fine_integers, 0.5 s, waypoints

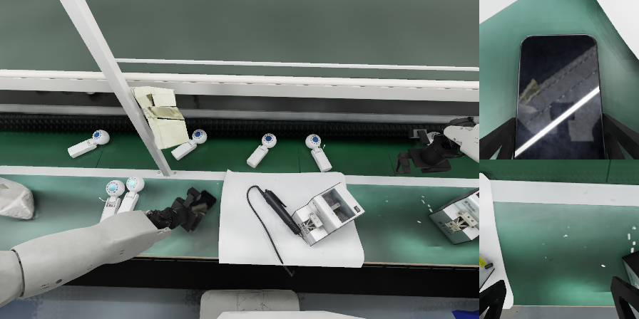R 519 -517 199, 1 0 -100, 1 -100 0, 90. L 443 222 21, 46 -36 -81, -62 -79 0, 73. Base. Head 0 60. Camera 163 62 899, 50 -1 -87, -1 -100 1
51909,-51659,19860,31370,185,229,8952,44279,22201,2099,26553,-9156,8564,7276,0,0,0,5,10512

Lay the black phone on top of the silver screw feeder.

51915,-51691,19863,31225,183,101,8931,45083,22996,7299,26621,-9043,8666,5510,-3,0,0,4,10512
